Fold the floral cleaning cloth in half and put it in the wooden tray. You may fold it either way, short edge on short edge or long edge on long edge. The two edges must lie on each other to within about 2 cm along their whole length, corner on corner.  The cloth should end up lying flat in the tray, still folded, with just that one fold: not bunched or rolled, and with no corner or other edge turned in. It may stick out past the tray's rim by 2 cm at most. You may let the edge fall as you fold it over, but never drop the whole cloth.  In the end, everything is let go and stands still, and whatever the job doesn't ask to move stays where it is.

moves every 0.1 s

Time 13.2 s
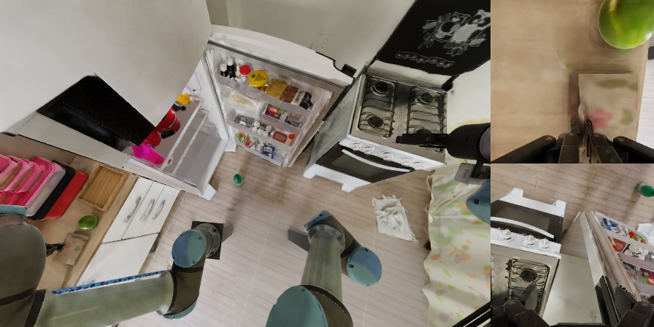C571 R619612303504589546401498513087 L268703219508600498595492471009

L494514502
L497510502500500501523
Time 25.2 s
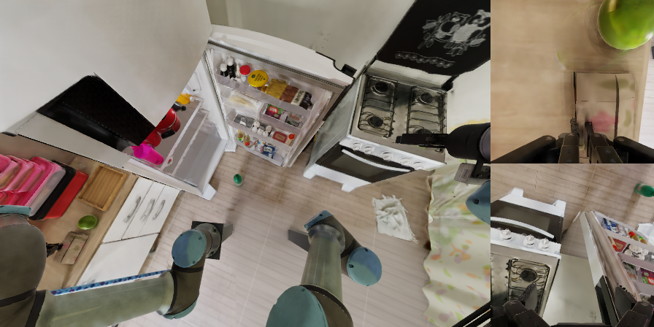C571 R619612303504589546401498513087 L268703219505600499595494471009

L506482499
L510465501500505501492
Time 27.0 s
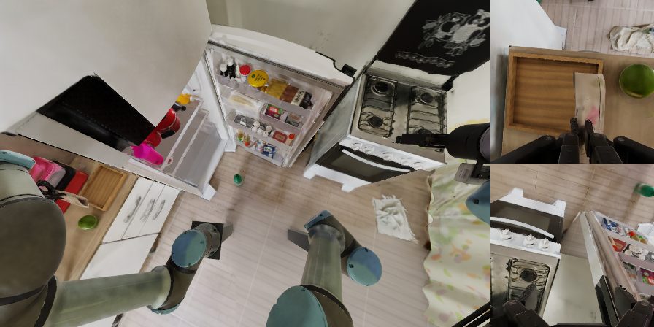C571 R619612303504589546401498513087 L286671275504599513473513405009

L506514515501509500492
L502506506500504499492
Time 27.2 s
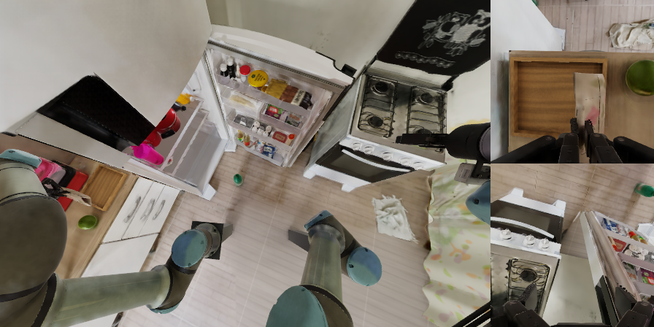C571 R619612303504589546401498513087 L287674278504599513466514407009

L501504503
hold
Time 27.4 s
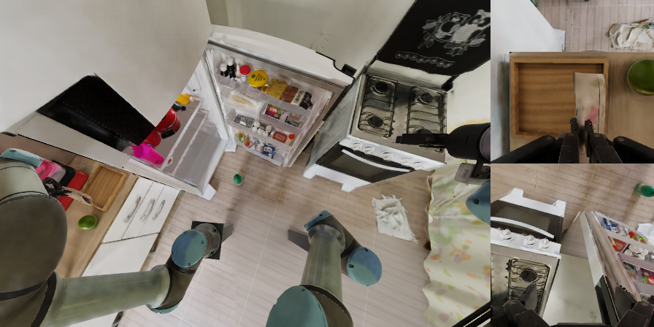C571 R619612303504589546401498513087 L287675279505599513465514407009

hold
hold
L501506502
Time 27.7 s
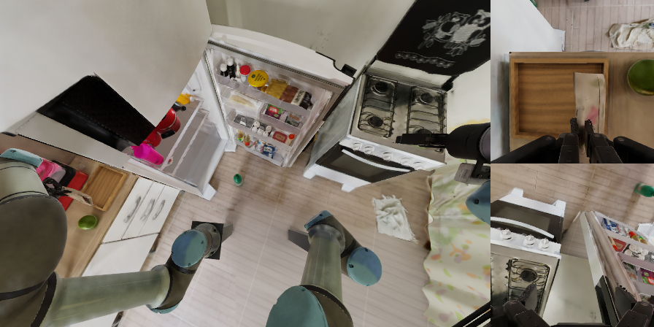C571 R619612303504589546401498513087 L287675279505599513465514407009

L502510503
L505521508501500500491
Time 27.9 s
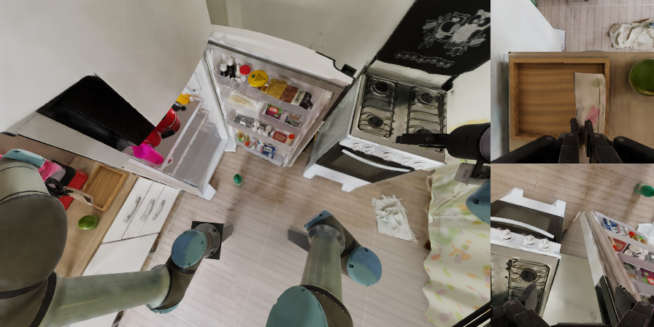C571 R619612303504589546401498513087 L288677279505599513465514407009

L508528511502500499492
L509532515504500498492
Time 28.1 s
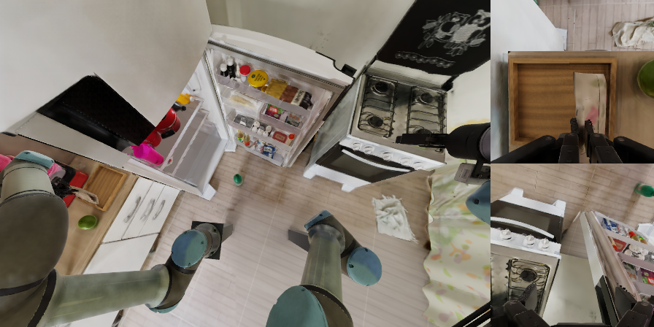C571 R619612303504589546401498513087 L289682282506599514465516408009

L508529517506500498491
L508526519508500497491
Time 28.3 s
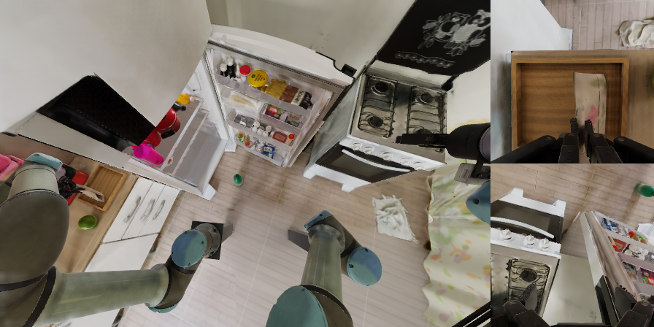C571 R619612303504589546401498513087 L291687285507598518465520408009

L508525521509500497491
L508524522511500496492
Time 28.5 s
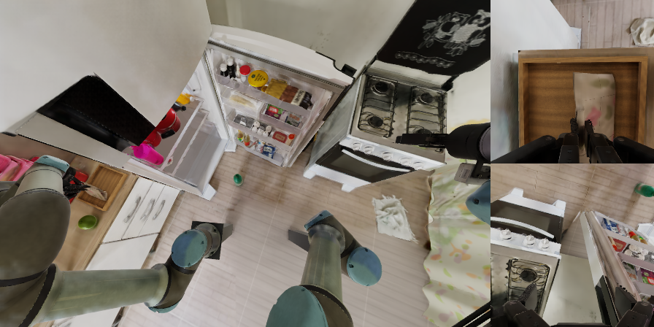C571 R619612303504589546401498513087 L292691289509597524465526410009

L508525521512500496492
L508525521511500496492
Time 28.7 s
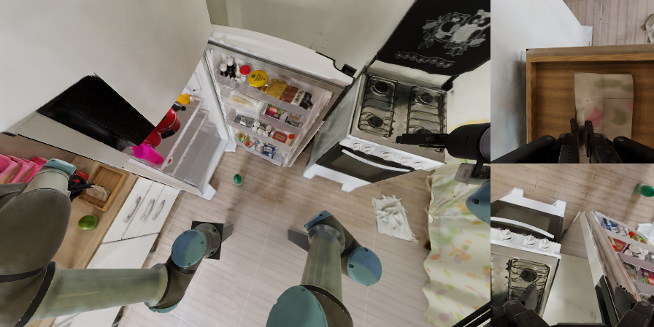C571 R619612303504589546401498513087 L294695293512594532466534412009

L508525520509500496491
L506522516506500497492
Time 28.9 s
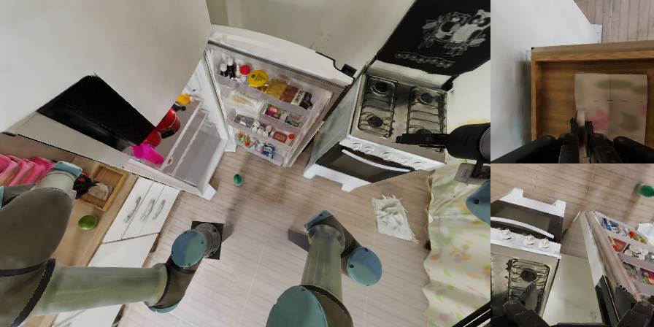C571 R619612303504589546401498513087 L295700296514592537467539414009

L506520513504500498491
L504516508
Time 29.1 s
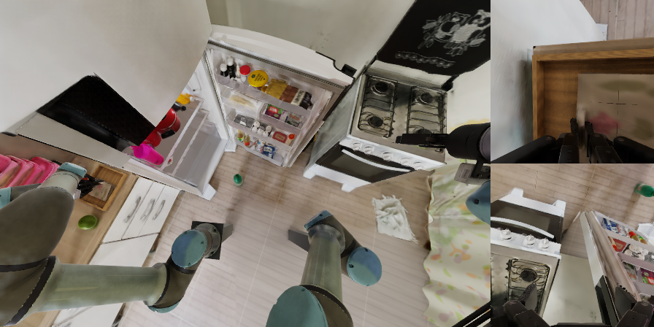C571 R619612303504589546401498513087 L296703298514591539467541415009

L503514506501499499492
L501508503
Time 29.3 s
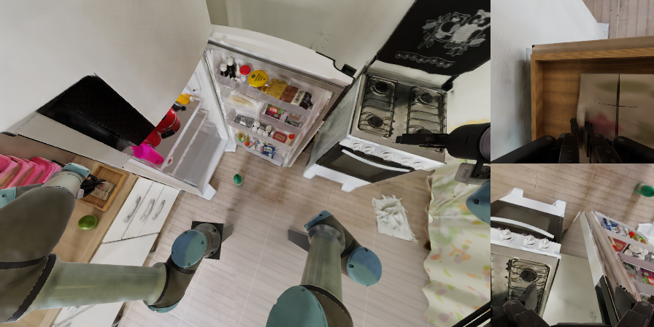C571 R619612303504589546401498513087 L296705299514591539467542415009

L501505502
hold
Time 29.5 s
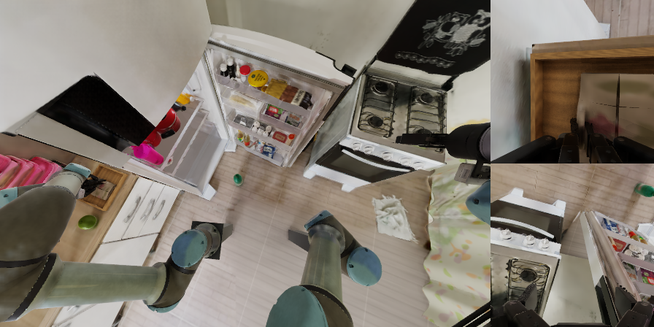C571 R619612303504589546401498513087 L296705299515591539468542415009

hold
hold
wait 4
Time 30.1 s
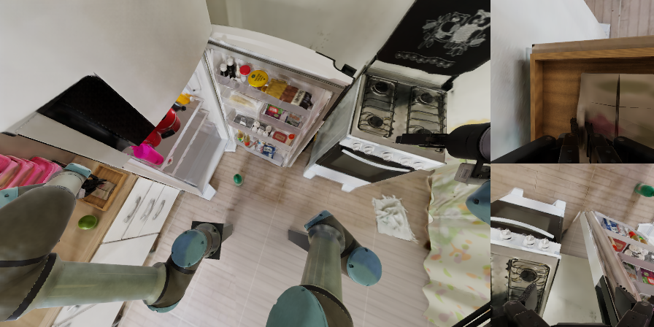C571 R619612303504589546401498513087 L296706299515591539468542415009

L501498501500500500516
L501497502500500500516
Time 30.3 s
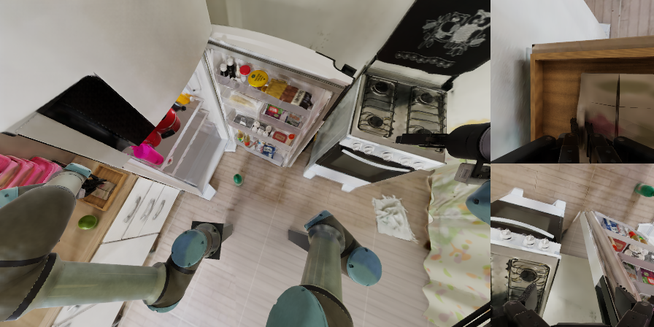C571 R619612303504589546401498513087 L296706300515591539468542415014

L501492501500500500519
L500488500500500500510
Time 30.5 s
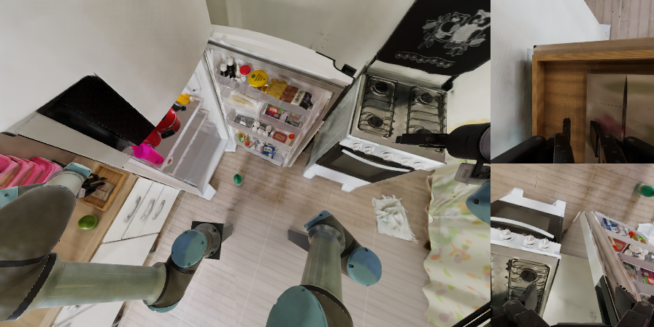C571 R619612303504589546401498513087 L297705300515591539468542415026

L498476497500500501515
L496468495500500501512
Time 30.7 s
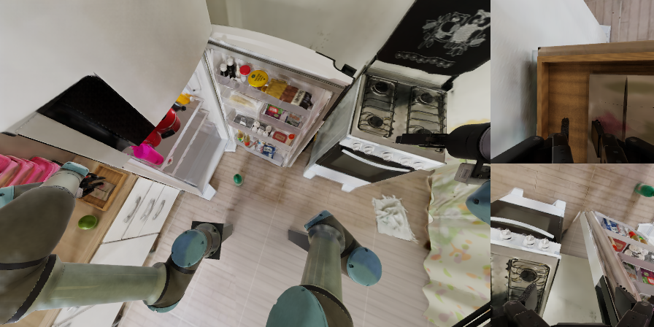C571 R619612303504589546401498513087 L297701299515591539468542415033

L492457482497500502529
L488453471495500502519
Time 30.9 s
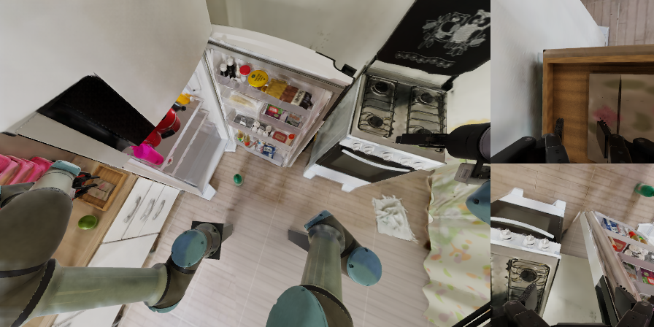C571 R619612303504589546401498513087 L295694296515592537468540414047

L485450463493500503534
L485451462493501503521
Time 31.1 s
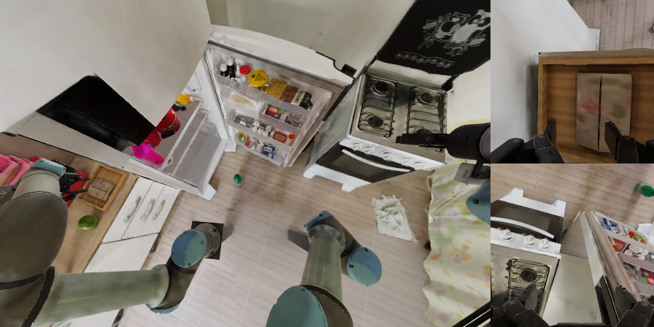C571 R619612303504589546401498513087 L293687291514593534468537413057

L487457468494501503527
L489463472495500503514
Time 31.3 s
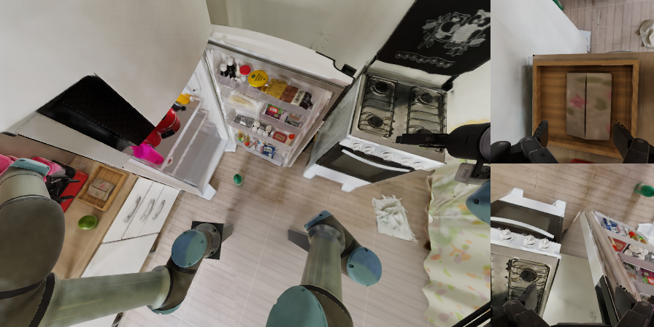C571 R619612303504589546401498513087 L291678284512595529466532411079

L493475482497500502514
L495482487
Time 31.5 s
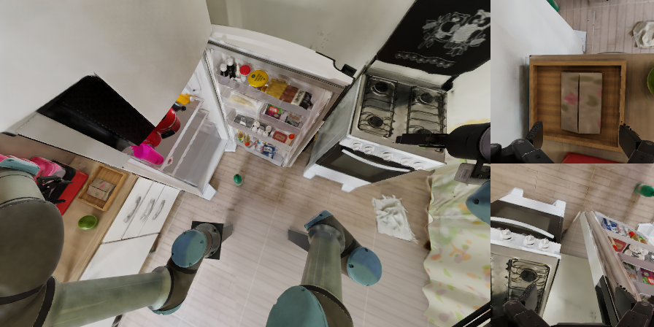C571 R619612303504589546401498513087 L289674281511595528466530411086

L497492495
L498495497
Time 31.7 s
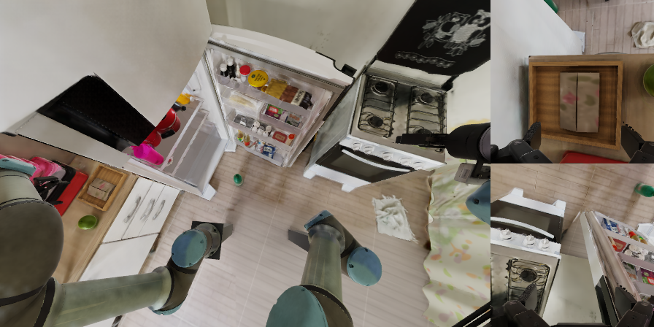C571 R619612303504589546401498513087 L289673280511596527466530411088

L499498499
L499498499
L499498499
L499498499
L499498500
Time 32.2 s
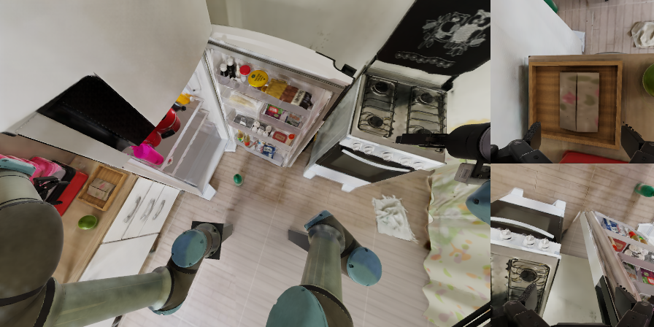C571 R619612303504589546401498513087 L289673280511596527466530411088

L500498500
hold
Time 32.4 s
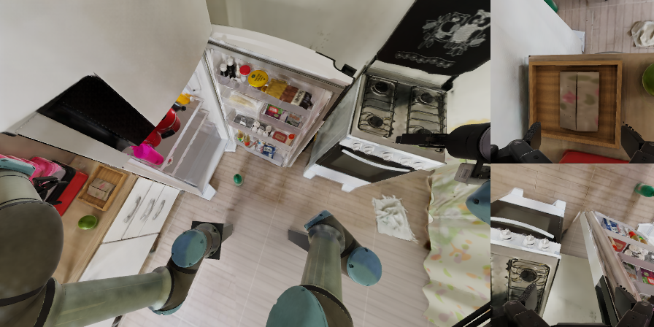C571 R619612303504589546401498513087 L289672280510596528466530411088

hold
hold
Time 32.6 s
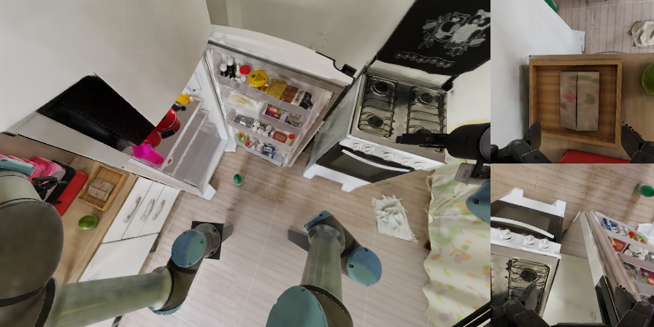C571 R619612303504589546401498513087 L289672280510596528466530411088

hold
hold
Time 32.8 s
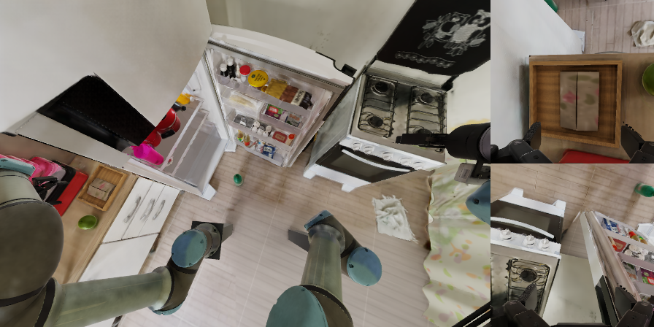C571 R619612303504589546401498513087 L289672280510596528466530411088

hold
hold
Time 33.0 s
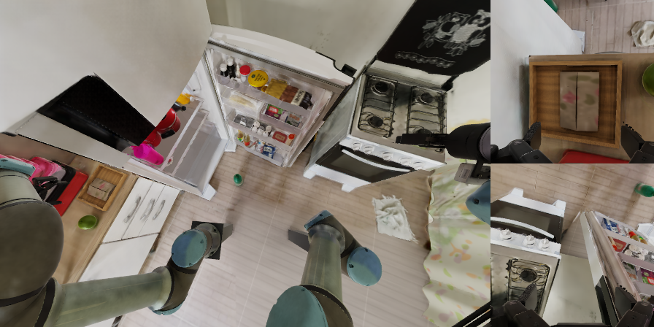C571 R619612303504589546401498513087 L289672280510596528466529411088

hold
hold
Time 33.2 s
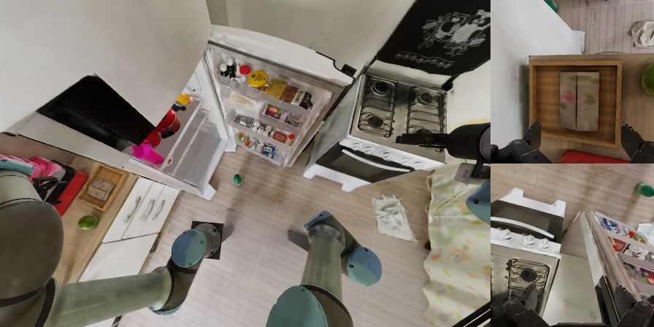C571 R619612303504589546401498513087 L289672280510596528466529411088

hold
hold
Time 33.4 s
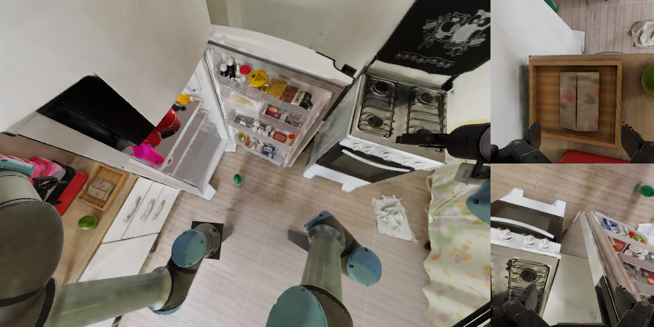C571 R619612303504589546401498513087 L289672280510596528466529411088

hold
hold
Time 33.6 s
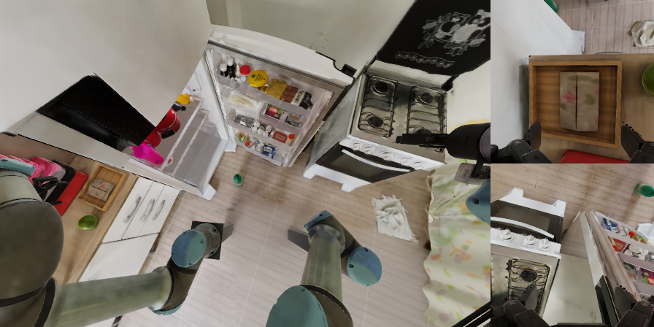C571 R619612303504589546401498513087 L289672280511596528466529411088

done
